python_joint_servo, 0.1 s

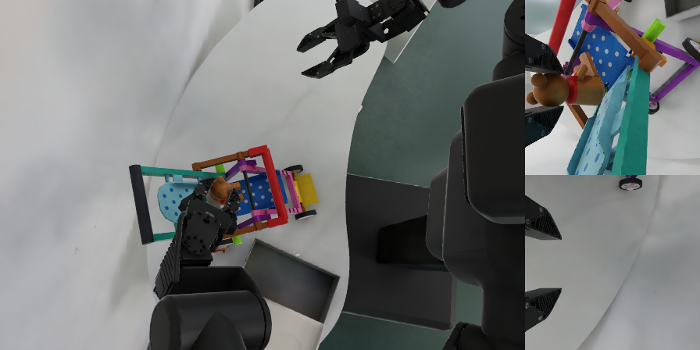R joints -63 -119 95 -150 -74 15 -17, 332 -327 210, 70 19 -69, 37 -92 12, 58. L joints 44 142 36 -112 -111 -1 34, 438 47 295, 4 -61 -79, 95 -22 21, 40. Camera 329 160 963, 5 -23 -97, -98 -21 0
right.servo_j([-1.095, -2.071, 1.659, -2.619, -1.296, 0.257, -0.299])
right.gripper.move(0.058)
left.servo_j([0.761, 2.474, 0.636, -1.949, -1.942, -0.023, 0.594])
left.gripper.move(0.040)

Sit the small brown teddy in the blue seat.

left.servo_j([0.801, 2.475, 0.629, -1.942, -1.942, -0.004, 0.588])
left.gripper.move(0.000)
